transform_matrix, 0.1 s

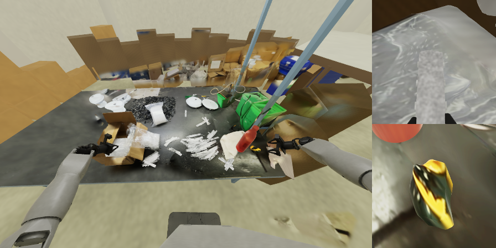R 579 -585 112, 33 53 -78, 85 -53 0, 87. L 556 619 148, 60 -23 -77, -37 -93 0, 19. Base. Camera 162 58 863, 66 2 -75, 1 -100 -2
right matrix: 0.414 0.850 0.326 0.579 0.667 -0.527 0.527 -0.585 0.620 -0.001 -0.785 0.112; gripper: 0.087
left matrix: 0.712 -0.366 0.599 0.556 -0.282 -0.931 -0.233 0.619 0.643 -0.003 -0.766 0.148; gripper: 0.019
base: 0.000 0.000 0.000

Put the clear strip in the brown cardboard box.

right matrix: 0.414 0.850 0.326 0.579 0.667 -0.527 0.527 -0.585 0.619 0.000 -0.785 0.112; gripper: 0.088
left matrix: 0.713 -0.365 0.599 0.556 -0.281 -0.931 -0.234 0.619 0.643 -0.001 -0.766 0.148; gripper: 0.000
